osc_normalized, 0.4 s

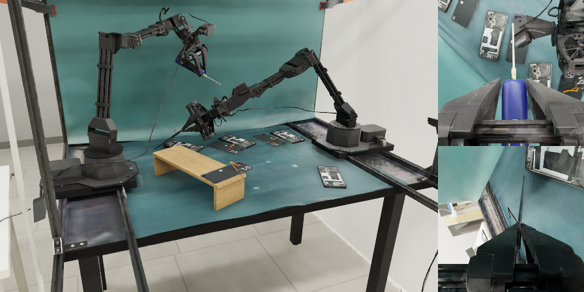R 174 148 108, 64 56 -53, -38 -36 -85, 2. L 228 65 315, -20 -40 -90, -69 71 -16, 27. Camera -1128 477 553, 88 -31 -36, -33 -94 1

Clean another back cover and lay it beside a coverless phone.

[-0.012, -0.007, -0.047, -0.022, 0.028, 0.001, 0.54, -0.001, 0.003, 0.000, 0.000, 0.000, 0.000, 1.00]
